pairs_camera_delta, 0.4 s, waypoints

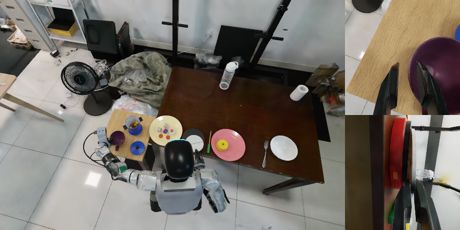R 151 228 1165, -13 -81 57, -2 -57 -82, 5. L -403 150 1180, -2 -30 95, 99 -17 -3, 23. Camera 1163, 0 -49 -87

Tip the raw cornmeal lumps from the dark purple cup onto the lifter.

R: rotation rx=+0.1 ry=+0.0 rz=-0.1 grip=-5 | L: position x=+2 y=+2 z=+1 rotation rx=-0.3 ry=+0.5 rz=+0.3 grip=+1
